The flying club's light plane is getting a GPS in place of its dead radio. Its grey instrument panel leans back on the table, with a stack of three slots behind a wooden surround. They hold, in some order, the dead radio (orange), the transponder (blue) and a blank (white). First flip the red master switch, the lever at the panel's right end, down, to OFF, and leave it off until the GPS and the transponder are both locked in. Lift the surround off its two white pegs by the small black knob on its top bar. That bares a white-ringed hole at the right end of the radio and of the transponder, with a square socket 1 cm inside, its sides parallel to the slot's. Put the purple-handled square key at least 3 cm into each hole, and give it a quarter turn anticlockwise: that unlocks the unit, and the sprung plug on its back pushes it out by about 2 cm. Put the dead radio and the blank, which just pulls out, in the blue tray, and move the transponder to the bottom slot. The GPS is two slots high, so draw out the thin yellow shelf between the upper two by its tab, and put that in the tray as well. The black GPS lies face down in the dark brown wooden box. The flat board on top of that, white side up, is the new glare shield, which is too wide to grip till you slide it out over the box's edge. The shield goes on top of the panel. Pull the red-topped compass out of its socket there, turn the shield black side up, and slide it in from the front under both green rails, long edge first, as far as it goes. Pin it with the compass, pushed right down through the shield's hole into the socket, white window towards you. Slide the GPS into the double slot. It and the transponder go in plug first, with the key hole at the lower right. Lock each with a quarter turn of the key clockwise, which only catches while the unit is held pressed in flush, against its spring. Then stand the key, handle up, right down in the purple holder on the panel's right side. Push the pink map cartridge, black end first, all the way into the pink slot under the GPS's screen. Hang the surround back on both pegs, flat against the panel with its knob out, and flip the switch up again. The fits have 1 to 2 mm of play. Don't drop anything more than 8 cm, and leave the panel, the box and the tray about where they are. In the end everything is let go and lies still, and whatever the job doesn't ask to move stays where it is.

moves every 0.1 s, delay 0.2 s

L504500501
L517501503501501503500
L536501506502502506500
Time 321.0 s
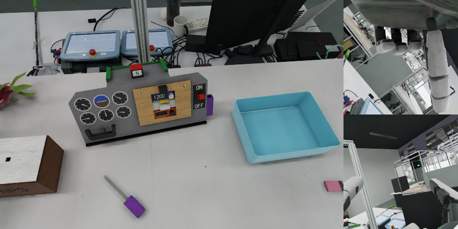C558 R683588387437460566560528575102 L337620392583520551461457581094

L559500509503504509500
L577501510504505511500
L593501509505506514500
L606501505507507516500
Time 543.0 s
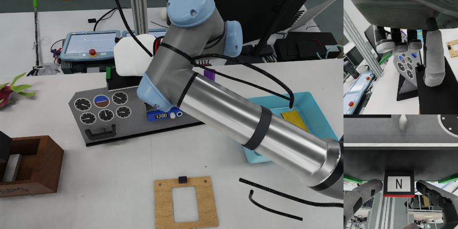C558 R471641383488582556402500479052 L377623309511597520597485519023

L533512503485494490490
L539512503483493489490
L543512502481493487490
L548512502479493486490
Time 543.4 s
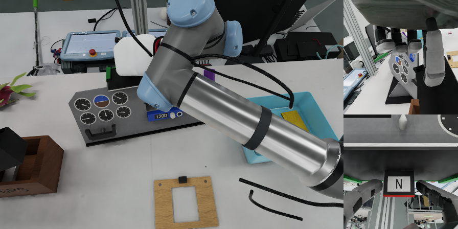C558 R471641383488582556402500479052 L387627310521598506594479528023

L552512501477492485490
L556510501475491485490
L558508501474491485490
L560507501474492485490
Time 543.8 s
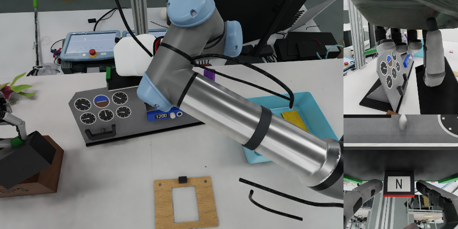C558 R471641383488582556402500479052 L401630311536592486587472541023

L560506501473492485490
L560504501473492485490
L558502502472492485490
L556502501474493486490
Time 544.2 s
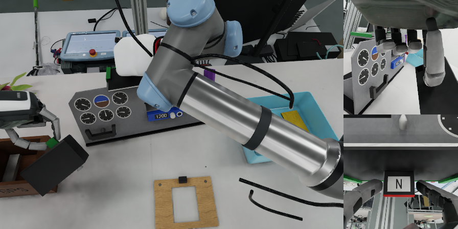C558 R471641383488582556402500479052 L425633311557572461575474561023

L553501502474493487490
L550501502476494489490
L545500502478495490490
L539500502480496491490
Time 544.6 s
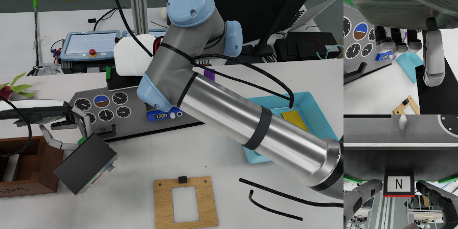C558 R471641383488582556402500479052 L442634312571549449566482573023

L533500502483496492490
L527500502486497494490
L520500501490498496490
L513500501493499497490
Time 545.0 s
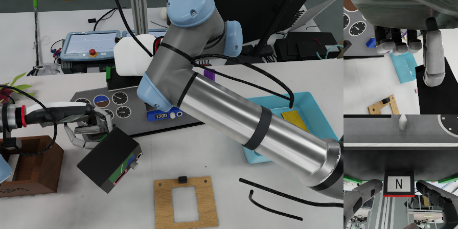C558 R471641383488582556402500479052 L458634313579524443559496581023

L506500501497499499490
L503500500
L501500500
hold
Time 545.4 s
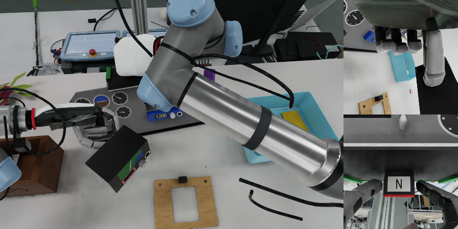C558 R471641383488582556402500479053 L462634313581517443558500582023

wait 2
R501500499501499501500
R501499496505495503500
R503496490511489505500
R505491481517483507500
R508483468521478510500
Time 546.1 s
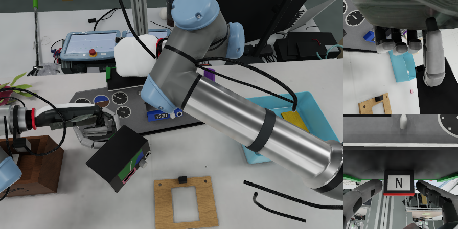C558 R471640382484580558403499476053 L462634313581517443557500582023

R512472454525476512500
R517458438529475514500
R522444424532475515500
R527430410533475517500
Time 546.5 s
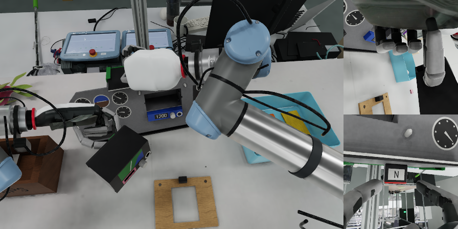C558 R474632370458558570413497450053 L462634313581517443558500582023

R532422401532477518500
R535418396530479518500
R536420399528482517500
R533428410524485514500
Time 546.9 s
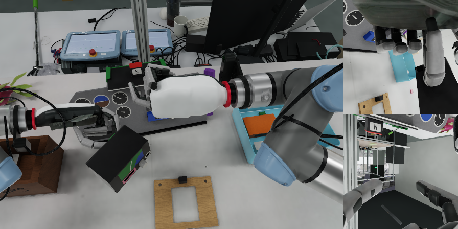C558 R482610343431522569430504429053 L462634313581517443558500582023

R527443429518490511500
R517464454511494507500
R508484479505497504500
R501497494
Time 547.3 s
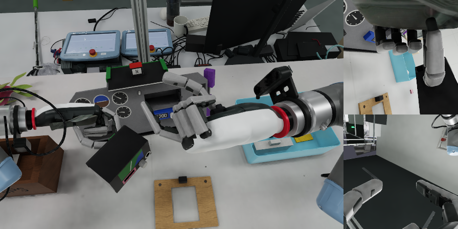C558 R495581308417486554444516419053 L462634313581517443557500582023

hold
R500502500
R500502500
hold
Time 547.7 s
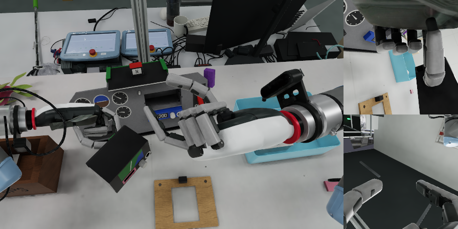C558 R496578305417482552445517418053 L462634313581517443557500582023

hold
R497517499497501499500
R488558496490502499500
R480610486482503497500
R479646472478504495500
R488599476486503496500
R494588472489503496500
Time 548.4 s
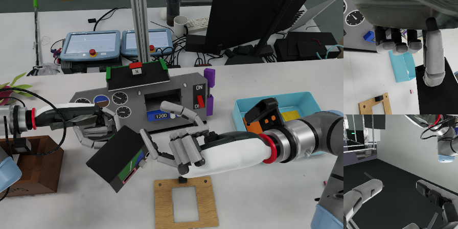C558 R492604302418492556443507418053 L462634313581517443557500582023

R498560478493502497500
R498553480493501497500
R500511495
hold
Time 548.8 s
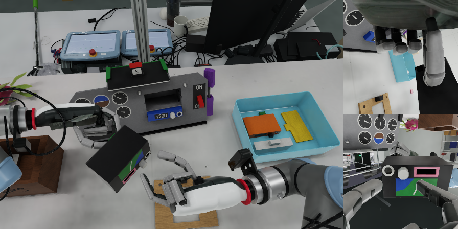C558 R489636292420505559441498420053 L462634313581517443557500582023

hold
hold
hold
R498499503501500500484
R495500504501500500484
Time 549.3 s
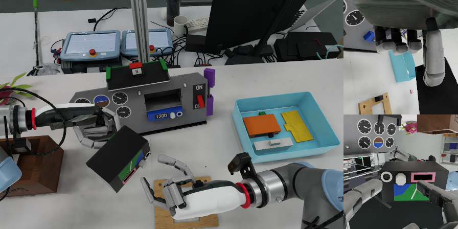C558 R489637292420506559441497420053 L462634313581517443557500582023

R494501504501501500494
R494501504
R495501503500501500496
R494500503
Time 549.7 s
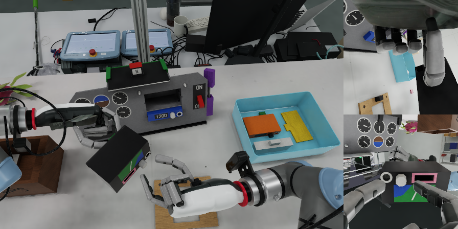C558 R488637293420506560440498420043 L462634313581517443557500582023

R496501503
R496501503
R497501503
R497500502
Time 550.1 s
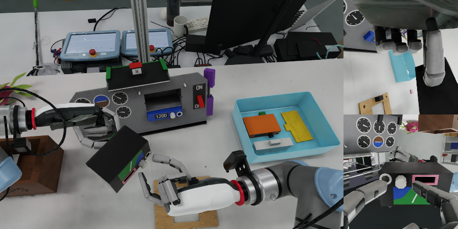C558 R487637294420506560440498420038 L462634313581517443557500582023

R498500502
R497500502
R497500502
R497500502
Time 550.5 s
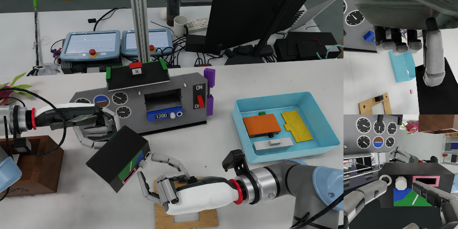C558 R486638294420506560440498420038 L462634313581517443557500582023

R498501502
R497501503
R497501503
R497500502
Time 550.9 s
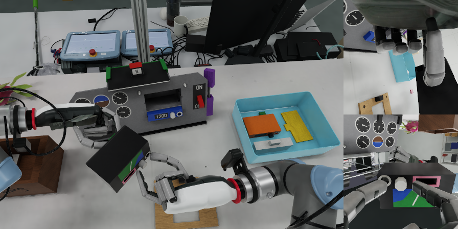C558 R485638295420506560440498420038 L462634313581517443557500582023

R497500502
R497500502
R497500503
R498501502
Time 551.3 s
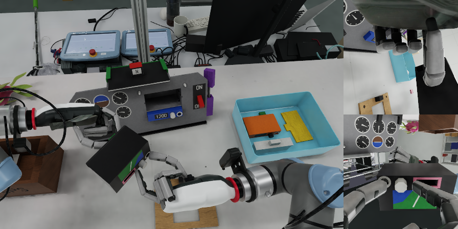C558 R484638295420506560440498420038 L462634313581517443557500582023

hold
hold
hold
hold
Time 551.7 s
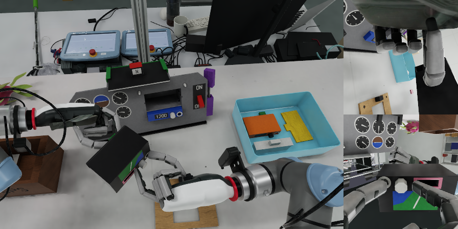C558 R484638296420506560440498420038 L462634313581517443557500582023

R499500500501500501492
R499501500502500502492
R499502500503501502500
R499502500
hold
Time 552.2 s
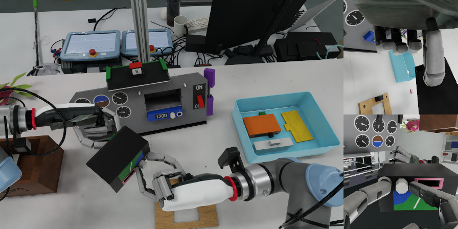C558 R484638296420504560440498420028 L462634313581517443558500582023

hold
hold
hold
R500501500500500500474
R500500500500500500474
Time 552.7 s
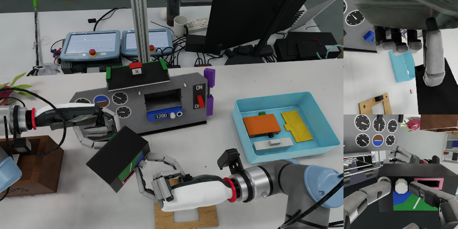C558 R483638296421503561439499421028 L462634313581517443558500582023

R500500499500500500490
R500500499500500500490
R500500499500500500490
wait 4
L500500500500500500523
L500500500500500500523
L500500500500500500520
